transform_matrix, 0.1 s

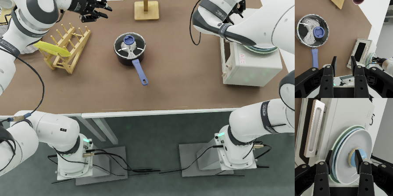R 446 -393 286, 13 -70 -71, 16 -69 71, 41. L 420 167 381, 31 -66 -69, 29 -62 73, 32. Camera -234 23 988, 41 0 -91, -4 -100 -2
right matrix: 0.978 0.164 0.130 0.446 0.208 -0.688 -0.695 -0.393 -0.025 0.707 -0.707 0.286; gripper: 0.041
left matrix: 0.906 0.293 0.306 0.420 0.423 -0.622 -0.658 0.167 -0.002 0.726 -0.688 0.381; gripper: 0.032

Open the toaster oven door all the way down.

right matrix: 0.936 0.050 0.348 0.457 0.327 -0.484 -0.812 -0.351 0.128 0.874 -0.469 0.260
left matrix: 0.906 0.292 0.305 0.420 0.422 -0.623 -0.659 0.167 -0.003 0.726 -0.688 0.381
